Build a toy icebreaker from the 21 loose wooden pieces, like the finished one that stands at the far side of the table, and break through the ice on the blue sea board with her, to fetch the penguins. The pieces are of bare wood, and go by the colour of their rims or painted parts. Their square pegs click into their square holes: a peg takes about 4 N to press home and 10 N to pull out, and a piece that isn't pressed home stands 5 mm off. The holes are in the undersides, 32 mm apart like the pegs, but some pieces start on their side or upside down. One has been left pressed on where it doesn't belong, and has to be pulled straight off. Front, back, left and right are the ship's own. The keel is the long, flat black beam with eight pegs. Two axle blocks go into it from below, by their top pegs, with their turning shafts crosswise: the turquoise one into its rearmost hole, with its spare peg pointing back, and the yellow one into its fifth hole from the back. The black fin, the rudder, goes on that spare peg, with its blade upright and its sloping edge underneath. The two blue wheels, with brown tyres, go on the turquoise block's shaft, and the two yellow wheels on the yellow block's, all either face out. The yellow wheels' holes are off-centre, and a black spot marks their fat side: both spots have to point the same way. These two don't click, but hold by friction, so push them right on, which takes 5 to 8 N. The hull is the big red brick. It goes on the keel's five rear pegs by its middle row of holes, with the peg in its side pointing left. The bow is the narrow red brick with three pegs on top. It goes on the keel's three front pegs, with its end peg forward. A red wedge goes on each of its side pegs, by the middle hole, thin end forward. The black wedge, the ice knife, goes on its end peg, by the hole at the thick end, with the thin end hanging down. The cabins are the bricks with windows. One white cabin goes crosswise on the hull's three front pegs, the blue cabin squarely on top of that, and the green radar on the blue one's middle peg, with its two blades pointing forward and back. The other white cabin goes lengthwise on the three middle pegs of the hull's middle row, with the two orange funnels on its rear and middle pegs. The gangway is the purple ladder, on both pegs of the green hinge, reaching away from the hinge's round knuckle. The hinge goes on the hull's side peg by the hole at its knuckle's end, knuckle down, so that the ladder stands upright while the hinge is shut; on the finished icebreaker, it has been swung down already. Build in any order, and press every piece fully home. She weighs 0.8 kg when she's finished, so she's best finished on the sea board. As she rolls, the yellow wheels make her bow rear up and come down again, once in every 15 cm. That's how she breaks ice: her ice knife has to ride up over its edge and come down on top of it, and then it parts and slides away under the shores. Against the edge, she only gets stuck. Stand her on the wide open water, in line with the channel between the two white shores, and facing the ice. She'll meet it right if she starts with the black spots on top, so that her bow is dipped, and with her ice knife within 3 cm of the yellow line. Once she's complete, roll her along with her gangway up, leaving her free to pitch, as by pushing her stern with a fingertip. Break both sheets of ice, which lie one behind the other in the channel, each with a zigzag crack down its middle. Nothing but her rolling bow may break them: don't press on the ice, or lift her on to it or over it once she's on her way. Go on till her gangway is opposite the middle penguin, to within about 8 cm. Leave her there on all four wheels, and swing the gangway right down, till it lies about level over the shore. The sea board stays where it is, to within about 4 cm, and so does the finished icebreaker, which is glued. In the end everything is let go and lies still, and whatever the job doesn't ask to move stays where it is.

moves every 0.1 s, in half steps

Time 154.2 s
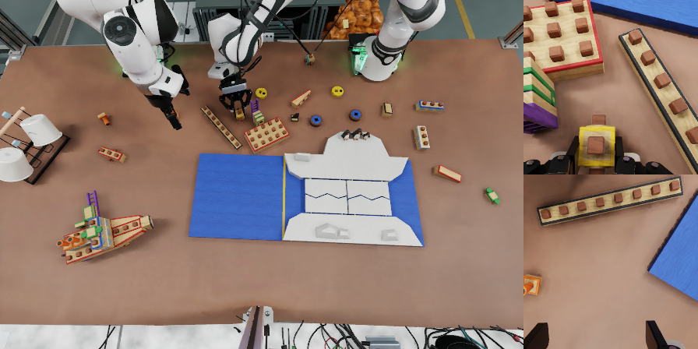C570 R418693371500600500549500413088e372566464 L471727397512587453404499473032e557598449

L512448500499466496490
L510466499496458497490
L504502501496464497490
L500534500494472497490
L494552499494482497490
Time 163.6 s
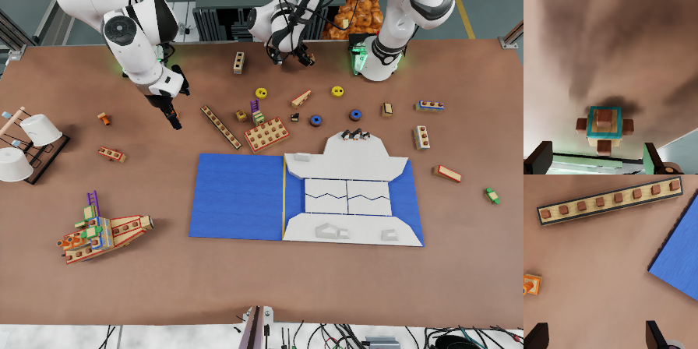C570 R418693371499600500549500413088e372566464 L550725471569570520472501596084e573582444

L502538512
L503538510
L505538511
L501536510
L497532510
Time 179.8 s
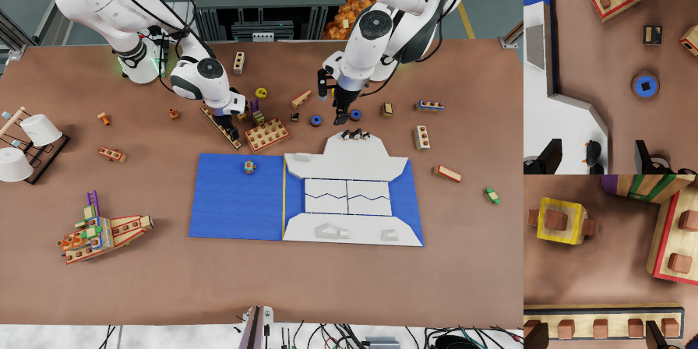C570 R459730378499600499565500424088e385581416 L560693374500600500503500600069e615565461

hold
R498496500
R498492500
R498492502
R496492501
R496494501
R496494501
R496494501
R496494501
R496494503
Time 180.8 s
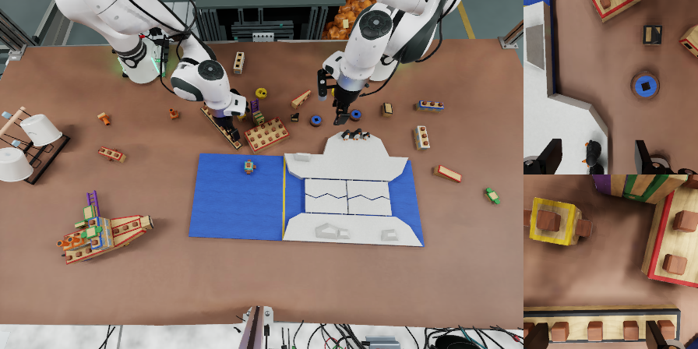C570 R460731377500600500565500424088e385582414 L560693374500600500503500600069e615565461

R495496505
R495498505
R495500505
R496500503
hold
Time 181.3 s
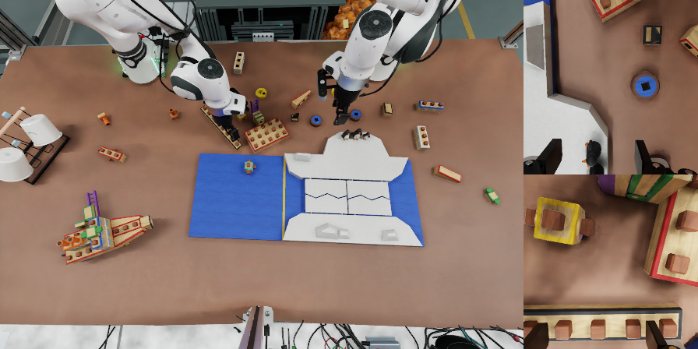C570 R459731377499600499565500424088e385581415 L560693374500600500503500600069e615565461

hold
hold
hold
R500500500500502500460
R500500500500502500460
R500500500500502500460
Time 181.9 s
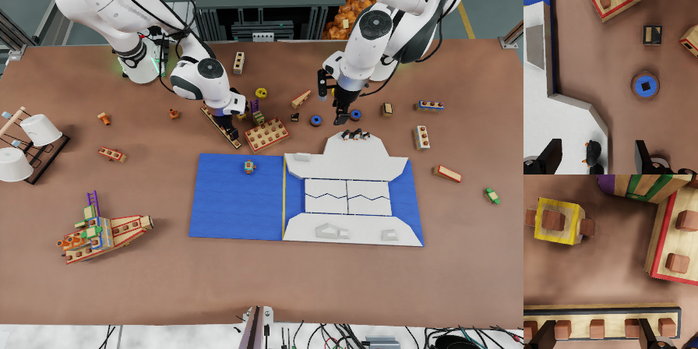C570 R459730377499600499565500424077e385581415 L560693374500600500503500600069e615565461

R500502500502500500460
R500502500502500500460
R500502500502500500460
hold
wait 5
R504484501
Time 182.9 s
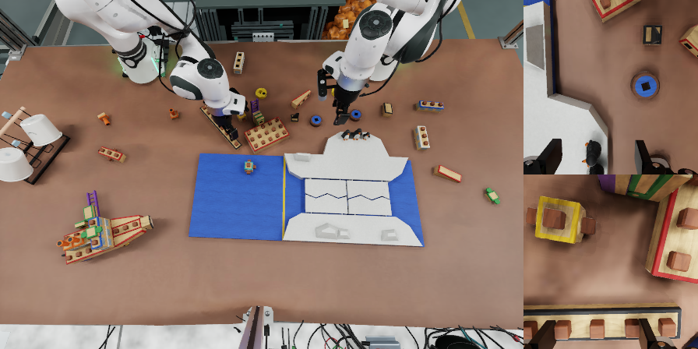C570 R459730377499600499564500423077e384581416 L560693374500600500503500600069e615565461

R504468501
R501450504500514500490
R497434504498526500490
R492438511496550501490
R487448519496570503490
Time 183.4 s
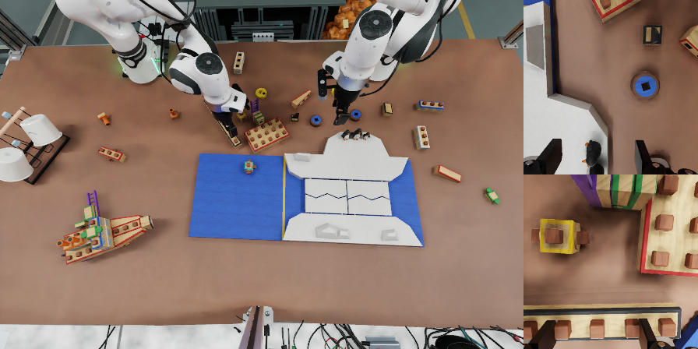C570 R460723379500600502551502414077e383578420 L560693374500600500503500600069e615565461

R482462530496584503490
R481472536496590503490
R483476536496594503490
R484476532496596503490
R484474528496598503490
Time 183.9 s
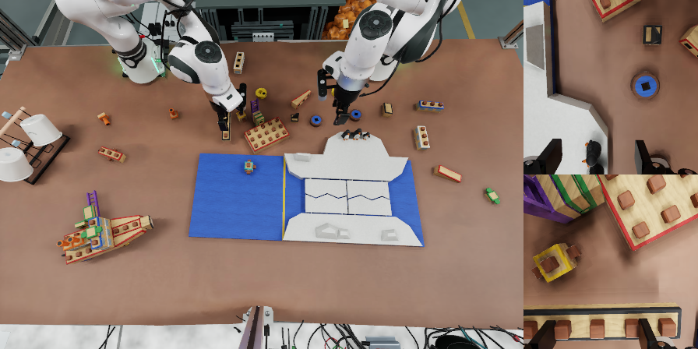C570 R459720386499600503496503400077e383574427 L560693374500600500503500600069e615565461

R482472526496598503490
R482472526494598503490
R482472526494598503490
R482472526494594503490
R482472526494592501490
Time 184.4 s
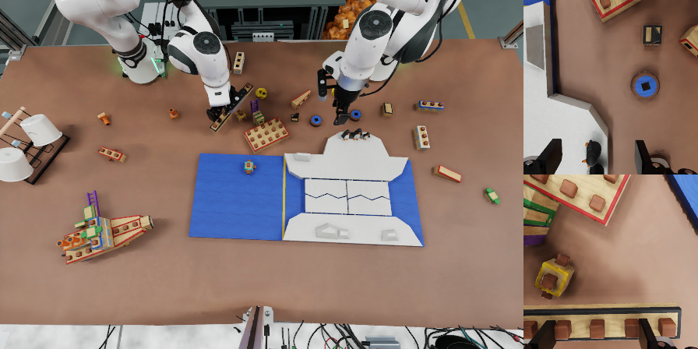C570 R458718391499600504443502418077e383572433 L560693374500600500503500600069e615565461

R485474522494580501490
R486476516494570501490
R489478511496554501490
R491482505496540501490
R492484499496524499490
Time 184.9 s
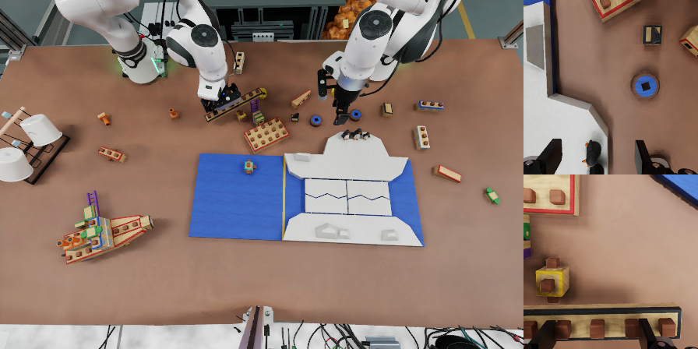C570 R456715396499600504414501449077e381570438 L560693374500600500503500600069e615565461

R494486497496514499490
R495488495496508499490
R495488495494506499490
R497488496494506499490
R497488496496504499490
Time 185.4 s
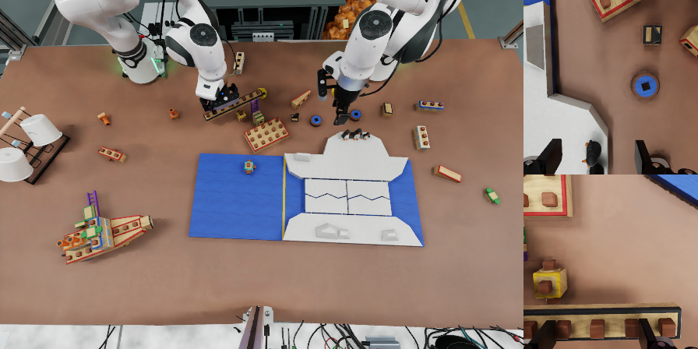C570 R456715396499600503412500453077e381569439 L560693374500600500503500600069e615565461

R498492498
R500496498
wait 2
R502504500
R502504498
R502504498
R502504498
R502504500
R502504500
R502504500
R509508491
R515512482
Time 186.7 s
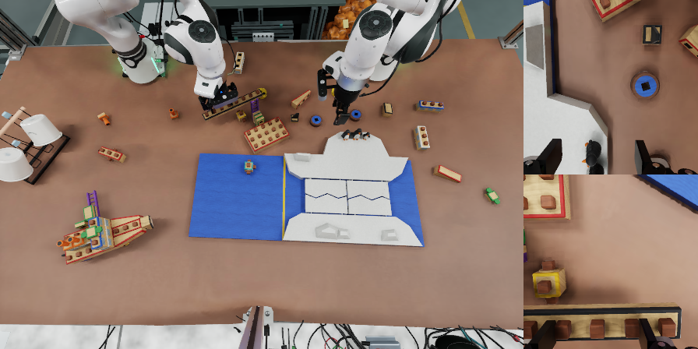C570 R455713395499600502412500453077e381569441 L560693374500600500503500600069e615565461

R524520471500496500490
R531528462
R529534464
R524538473
R519530480
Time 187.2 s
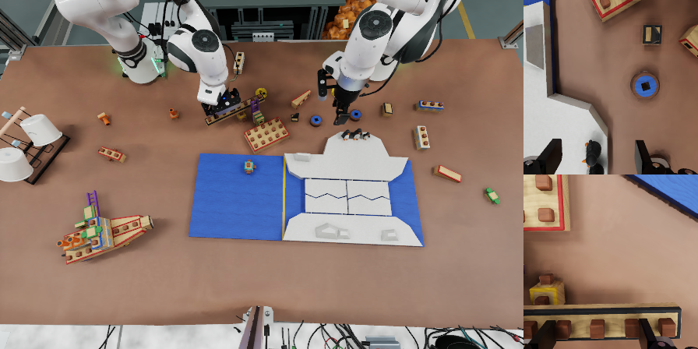C570 R457717392499600503412500453077e383571435 L560693374500600500503500600069e615565461

R516518488
R514508488
R511500489
R512500487
R510500489
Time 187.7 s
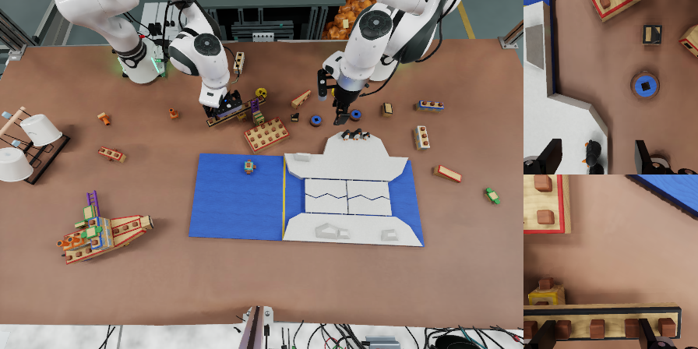C570 R458719391499600503412500452077e384572433 L560693374500600500503500600069e615565461

R507502491
R505504495
R503504496
hold
hold
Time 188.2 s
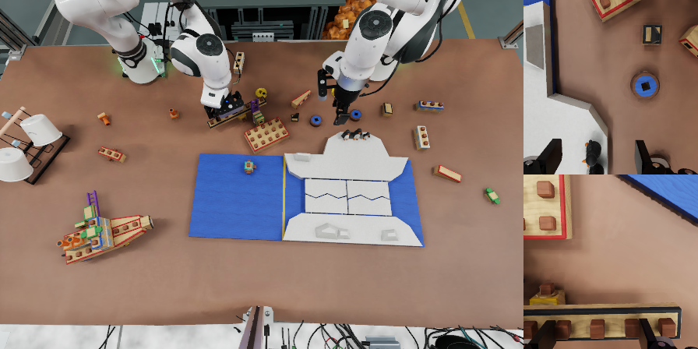C570 R459719390499600502412500452077e385573432 L560693374500600500503500600069e615565461

hold
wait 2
R500502502
R498504502
R498508502
R498512502
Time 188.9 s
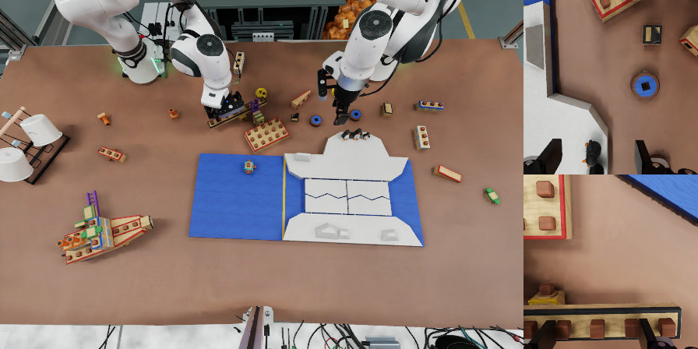C570 R459719390499600502412500452077e385573432 L560693374500600500503500600069e615565461

R500518502
R500520502
R500518502
R500516502
R500518502
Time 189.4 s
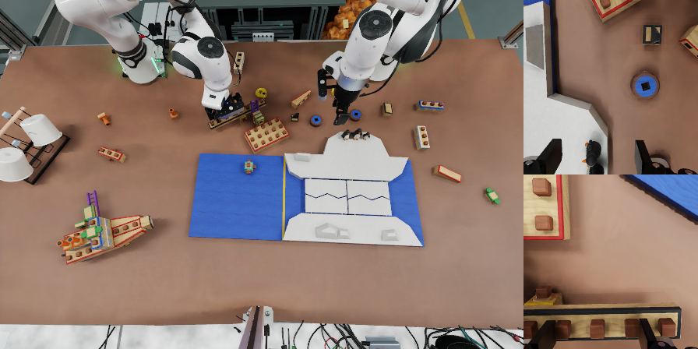C570 R459721390499600501413499452077e385574430 L560693374500600500503500600069e615565461

R500518502
R500516502
R500514502
R500512502
R500510502
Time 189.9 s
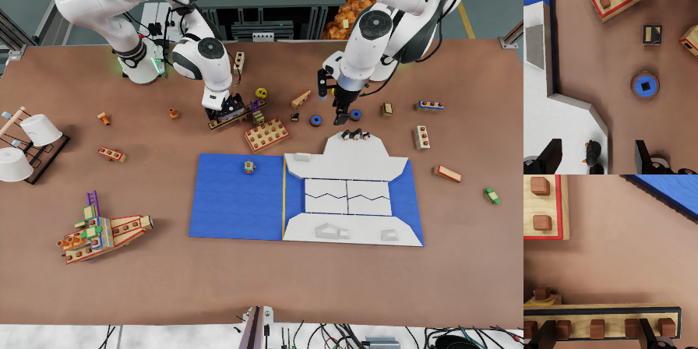C570 R459722390499600501413499452077e386574430 L560693374500600500503500600069e615565461

R500510502
R500510502
R500510502
R500510502
R500510502
R500510502
R500510502
R500510502
R500510502
R500516502
R500522502
R500524502
R500524502
R500524502
R500524502
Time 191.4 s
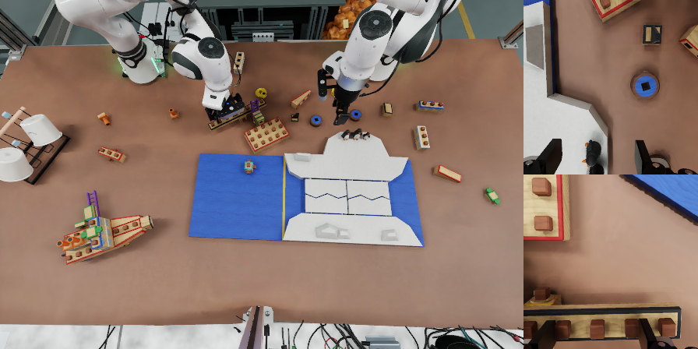C570 R459722390498600501413499451077e386574430 L560693374500600500503500600069e615565461

R500524502
R498514502
R497504504
R497504504
R497504504
R497504504
R497504504
R497504504
R497504504
R497504504
R497504504
R497504504
R497504504
R497504504
R497504504
R497504504
R497504504
R497504504
R500488502
R500474502
R501454494502492500490
R502436488500480500490
R502430472500456502490
R499430462500438502490
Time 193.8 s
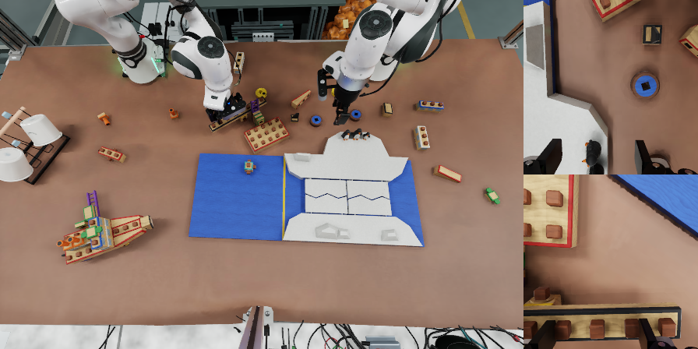C570 R461719387499600501418500443077e385573430 L560693374500600500503500600069e615565461

R497434449500422502490
R497440443502414502490
R500444439502408502490
R502446438502404502490
R506450438502402502490
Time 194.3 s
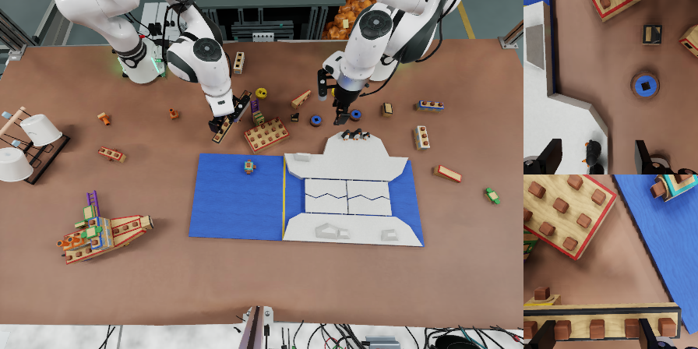C570 R461711375499600500458499409077e383573429 L560693374500600500503500600069e615565461

R508454439502402502490
R510462437502402502490
R509468433501402504490
R509476433501400504490
R511482431501400504490
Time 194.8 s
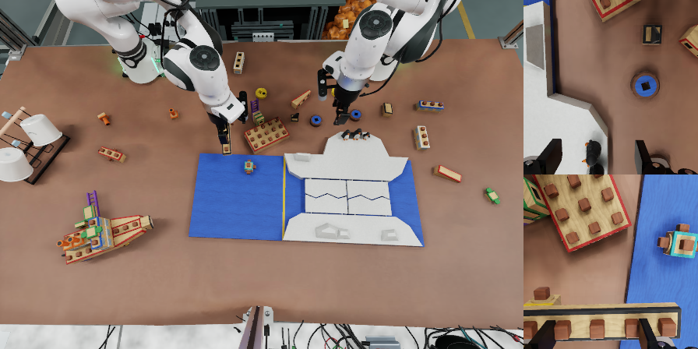C570 R462707363500600499516499401077e382575424 L560693374500600500503500600069e615565461

R513486431502400502490
R513490433502400502490
R513492433502400502490
R511494433501402504490
R513496433501402504490
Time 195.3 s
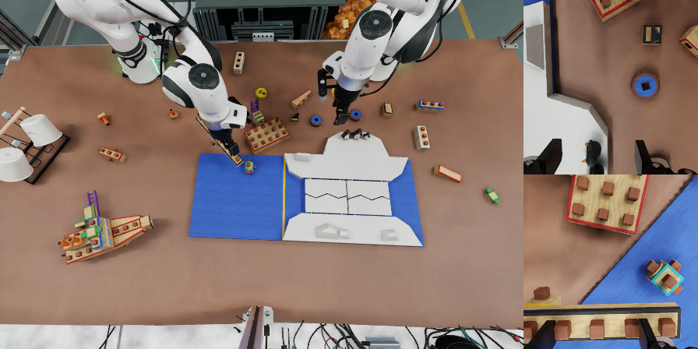C570 R463708350500600499569499428077e381580414 L560693374500600500503500600069e615565461

R513496431501402504490
R515496433502404502490
R513496435502406502490
R512494443502418502490
R511490451502428502490
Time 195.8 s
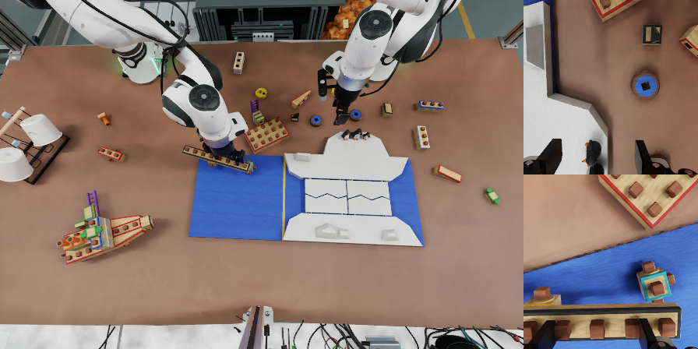C570 R465711338501600499597499474077e380587405 L560693374500600500503500600069e615565461

R511486465502446502490
R509482477500458502490
R506478489499472504490
R503476496499480504490
R500474500499486504490
